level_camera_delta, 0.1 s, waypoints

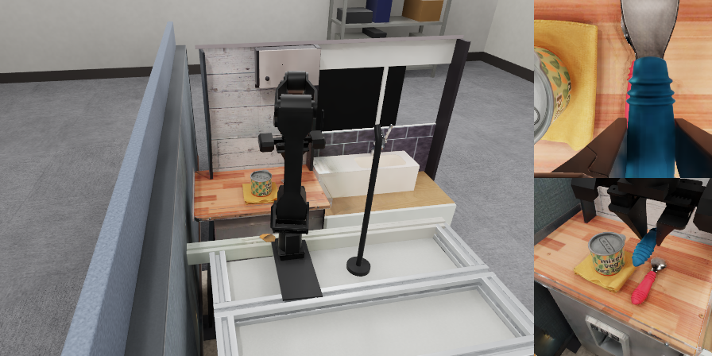R 67 563 1010, -4 99 16, 99 1 15, 17. Camera 677, 0 52 85, 100 0 0

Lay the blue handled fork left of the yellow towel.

R434510497500501500483
